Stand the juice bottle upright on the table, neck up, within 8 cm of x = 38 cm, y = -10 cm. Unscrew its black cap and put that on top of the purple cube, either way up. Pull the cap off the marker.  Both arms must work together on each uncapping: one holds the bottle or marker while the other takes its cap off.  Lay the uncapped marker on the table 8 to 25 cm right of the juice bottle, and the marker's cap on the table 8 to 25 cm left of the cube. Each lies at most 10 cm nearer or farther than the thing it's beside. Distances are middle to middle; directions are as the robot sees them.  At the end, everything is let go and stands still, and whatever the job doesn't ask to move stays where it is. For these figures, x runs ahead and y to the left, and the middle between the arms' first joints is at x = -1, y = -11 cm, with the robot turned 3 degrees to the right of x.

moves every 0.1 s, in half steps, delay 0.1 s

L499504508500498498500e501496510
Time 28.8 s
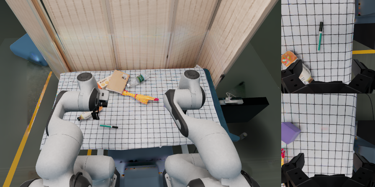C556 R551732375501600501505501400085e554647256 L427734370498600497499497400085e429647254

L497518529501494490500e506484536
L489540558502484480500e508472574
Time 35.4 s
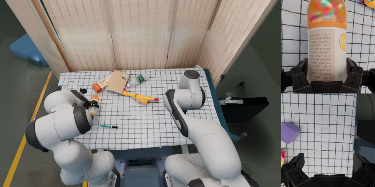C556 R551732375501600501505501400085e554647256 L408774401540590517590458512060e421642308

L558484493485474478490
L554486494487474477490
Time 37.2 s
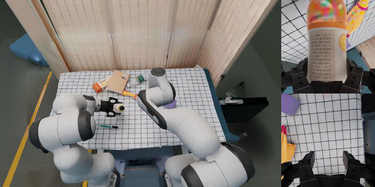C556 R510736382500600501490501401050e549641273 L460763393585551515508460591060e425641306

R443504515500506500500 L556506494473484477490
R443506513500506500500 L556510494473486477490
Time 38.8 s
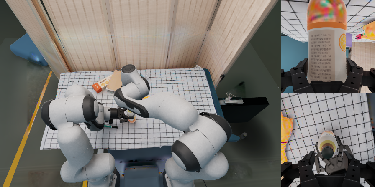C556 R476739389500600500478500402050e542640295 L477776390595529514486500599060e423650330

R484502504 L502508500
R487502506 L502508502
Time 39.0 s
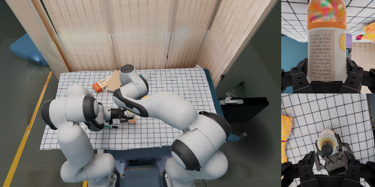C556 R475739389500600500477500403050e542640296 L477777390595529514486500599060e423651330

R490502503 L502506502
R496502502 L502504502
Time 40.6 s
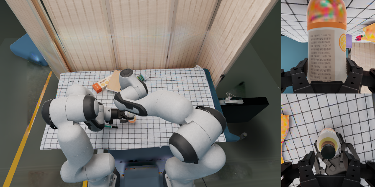C556 R474749390500600500477500403050e541641302 L477778390595529514486500599060e423651331

R500520500
R500510500500502500460
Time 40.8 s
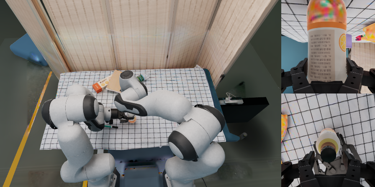C556 R474752390500600500477500403050e541641304 L477778390595529514486500599060e423651331

R500506500500502500460
R500504500500500500460
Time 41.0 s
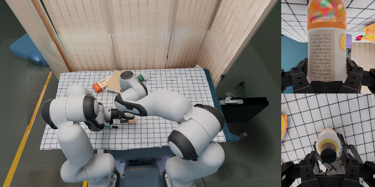C556 R474753391500600500477500403042e541641304 L477778390595529514486500599060e423651331

R500500500500500500463
R500500498500500500471
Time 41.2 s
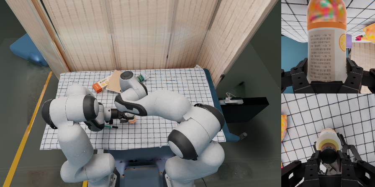C556 R474753391500600500477500403028e541641305 L477778390595529514486500599060e423651331

R500500498500500500473
R500500498500500500473
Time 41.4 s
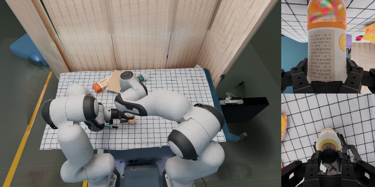C556 R474753391500600500477500403028e541641305 L477778390595529514486500599060e423651331

R500500498500500500473
R500498498500472500490
R500498498500444500490
R502498500500416500490
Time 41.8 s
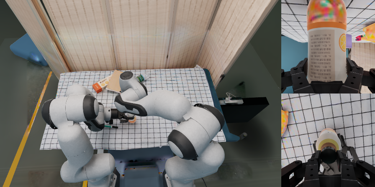C556 R474753391500600500491500400028e541641305 L477778390595529514486500599060e423651331

R502498500500402500490
R502498500500440500490
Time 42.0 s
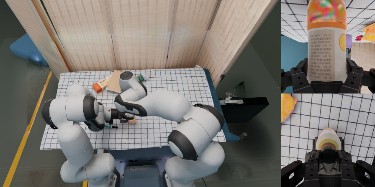C556 R474753390500600500525500403028e541641305 L477778390595529514486500599060e423651331

R502496500500436500490
R500496500500408500490
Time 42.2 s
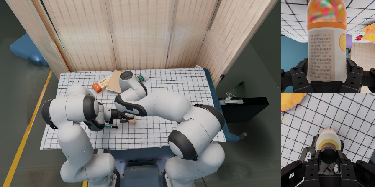C556 R474753390501600500547500412028e541641304 L477778390595529514486500599060e423651331

R502498500498438502490
R500496500498436502490
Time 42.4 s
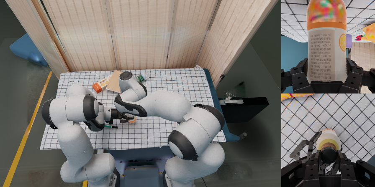C556 R474753390500600500571500430028e541641304 L478778390595529514486500599060e423651331

R500496500500408500490
R502496500500440500490
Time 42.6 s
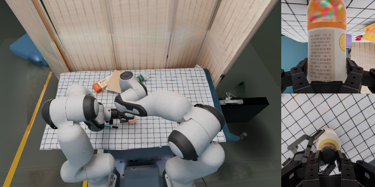C556 R474753390500600500588500453028e541641304 L477778390595529514485500599060e423651331

R502498500498438500490
R500498500498408500490
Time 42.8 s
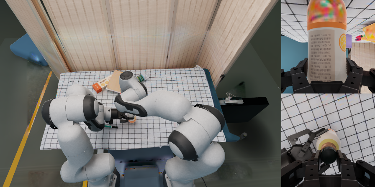C556 R474753390500600501597500475028e541641304 L477778390595529514485500599060e423651331

R500500500498438500490
R502502500498436502490
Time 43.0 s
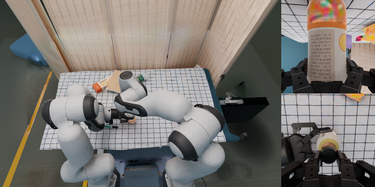C556 R474752390500600500600500505028e541641304 L477778390595529514485500599060e423651331

R500500500500408500490
R500500500500436502490
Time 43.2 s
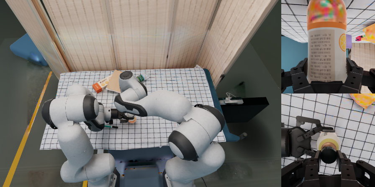C556 R474752390501600500591499542028e541641304 L477778390595529514485500599060e423651331

R500500500498436502490
R500500500500410500490
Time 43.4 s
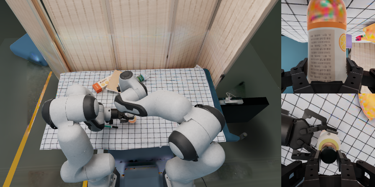C556 R474752390500600500584500554028e541641304 L477778390595529514485500599060e423651331

R500502500498438500490
R500496500498468500490
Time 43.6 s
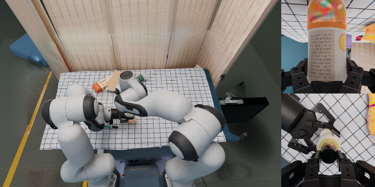C556 R474752390500600500564499577028e541641304 L477778390595529514485500599060e423651331

R500492500498470500490
R500480500500476502490
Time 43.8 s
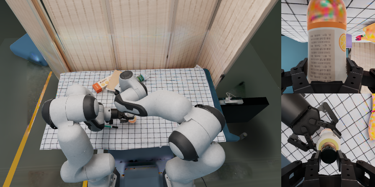C556 R474752390501600500552500585028e541641304 L478777390595528514486500599060e423651331

R498470500500484502490
R498460500500492500490 L498504498
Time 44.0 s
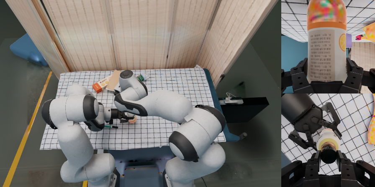C556 R474749391500600501547499588028e541641302 L478777390595528514486500599060e423651331

R500462498
R502478500
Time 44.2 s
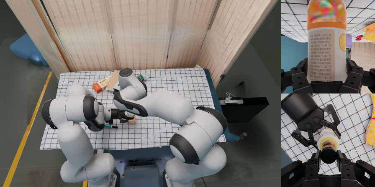C556 R474745391500600501546499589028e542641301 L477778390595529514486500599060e423651331

R502494498
hold
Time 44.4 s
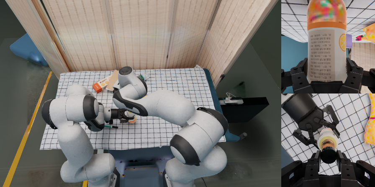C556 R474744390501600501546499589028e542641300 L477778390595529514486500599060e423651331

hold
hold
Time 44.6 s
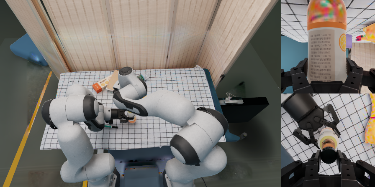C556 R474744390501600500546499589028e542641300 L477778390595529514486500599060e423651331

hold
hold
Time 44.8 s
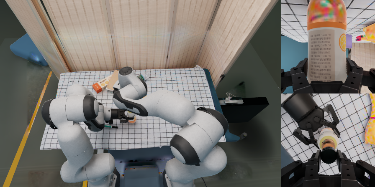C556 R474744390500600500546500589028e542641300 L477778390595529514486500599060e423651331

hold
R515500506500510500490 L500498502500500500525
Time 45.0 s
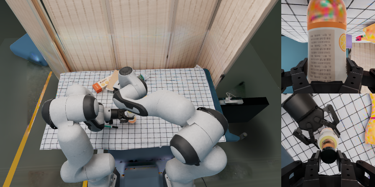C556 R474744390500600500546500589028e542641300 L477778390595529514486500599060e423651331

R530502513500518500490 L500498502500500500525
R549504521500526500490 L500498500498500500525
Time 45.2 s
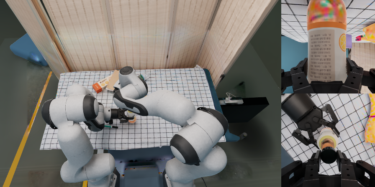C556 R477744392500600500552500586028e542641300 L477777391595528514486499599066e423651331

R553504520500530500490 L500500498498500502518
R555506520500532500490 L492500497500500502510
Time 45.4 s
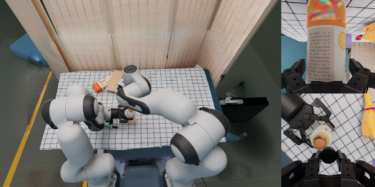C556 R482745394500600500561500579028e543640300 L477777391595529514486500599083e423651330

R552508518500532500490 L485496496
R553510520502532500490 L469492493
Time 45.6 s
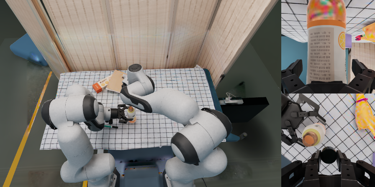C556 R486745396500600499568501573028e544640300 L477777390595529514486500599085e422651330

R553510520502532500490 L457486491
R553512520502530500490 L449482492
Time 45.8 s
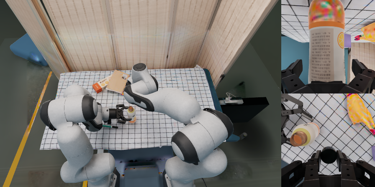C556 R492746398500600500577501564028e544640300 L473776390595529514485500599085e421650329

R553516520500530500490 L448484490
R553518520500532498490 L459488491500502516475
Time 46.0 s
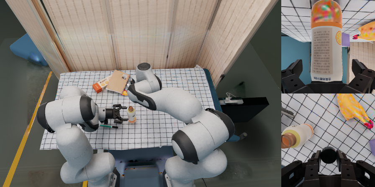C556 R497748401499600500584501555028e545640300 L468774389595529514485499599085e420649327

R551520520500532498490 L467490490502504532475
R551520520502530498490 L477490489501504542479
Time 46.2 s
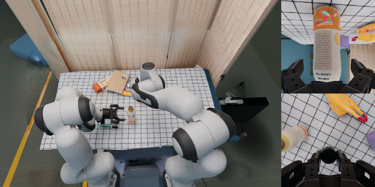C556 R504750403500600499591500541028e546640302 L462773388591539513487497599072e421646320

R551522520502530500490 L476498483501504540488
R551522520500532500490 L472512481500506538500
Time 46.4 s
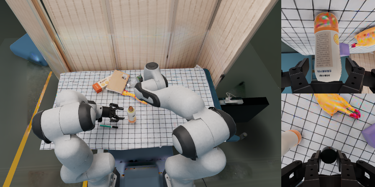C556 R508752405500600500594500533028e546640303 L460772387586549513489495599062e424643314

R549524521500532500490 L472512483500506536500
R549524521500532498490 L474510485500506538500
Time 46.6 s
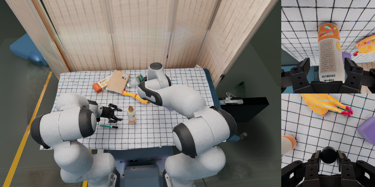C556 R513754407499600500598501521028e547641304 L457774385579561511492493599060e426642308

R549522521502530498490 L474512481498506538500
R549522521502530498490 L474514481498506538500
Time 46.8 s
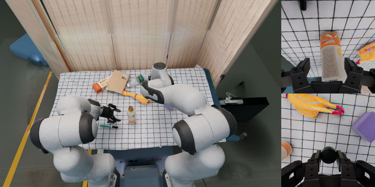C556 R520757410500600500600500507028e548641307 L453775383567574509496492600060e428640302

R551522522500532500490 L474514483498508538500
R551524520500532498490 L474514483498508538500
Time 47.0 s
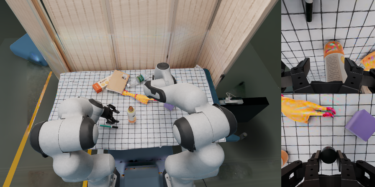C556 R524759411499600500600501498028e548641309 L451776382559580507499491600060e429640299

R549522523500530498490 L474514481498508538500
R547522523500530498490 L472512481496508539500
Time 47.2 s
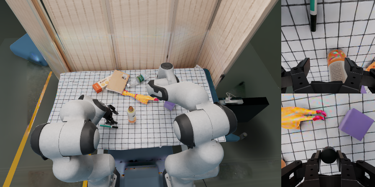C556 R529762414500600500599500486028e549642311 L448778380548588505504492600060e430640296

R549520523500532500490 L474512481496508539500
R551520522502532500490 L472512483496508539500
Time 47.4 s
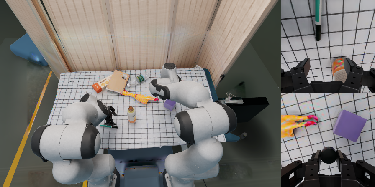C556 R534764416500600499597500474028e550643314 L445779378535594503508494599060e432640294

R546518519502528498490 L472514483496508535500
R528510513500516498490 L483508488497506523500
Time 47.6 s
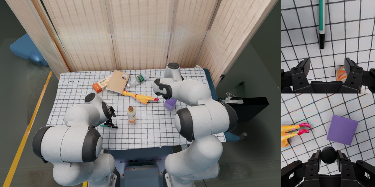C556 R539766418499600500593501463028e551643316 L442781377522597501513496599060e433640292

R521508512500514500490 L490502497498502514500
R523506511500516500490 L492502497499502510500
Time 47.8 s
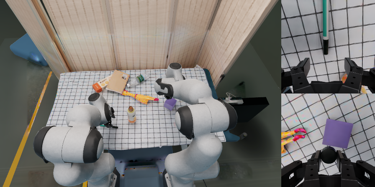C556 R542767420500600500590500456028e552644318 L441781376515599499515499599060e434640292

R527508509500514500490 L493504495499502510500
R519506510500512500490 L496504496501500506500
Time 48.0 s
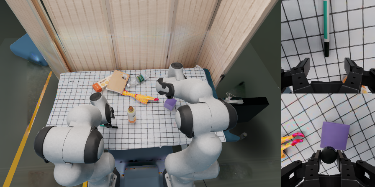C556 R545768420500600500588500452028e552644319 L440782375512599499516500599060e435640292

R511504507500510498490 L496502498501500506500
R511504505500508498490
